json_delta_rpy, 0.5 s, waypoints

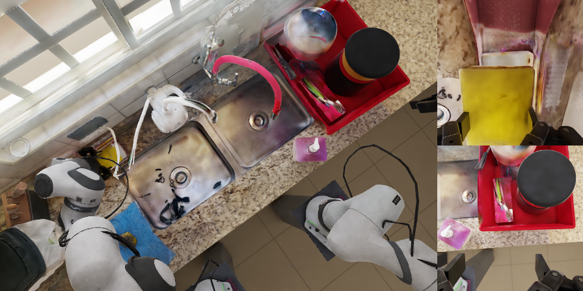R 201 -591 462, 26 -2 -97, -9 -100 0, 88. L 675 312 87, 19 -26 -95, 98 1 20, 70. Camera 318 16 1214, 13 -9 -99, -58 -82 0

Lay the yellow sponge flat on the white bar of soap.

{"right": {"position": {"x": 0.0, "y": 0.0, "z": -0.1}}, "left": {"position": {"x": 25.4, "y": 0.6, "z": -32.3}, "rotation": {"roll": 1.5, "pitch": 0.6, "yaw": 0.9}, "grip": 0.34}}
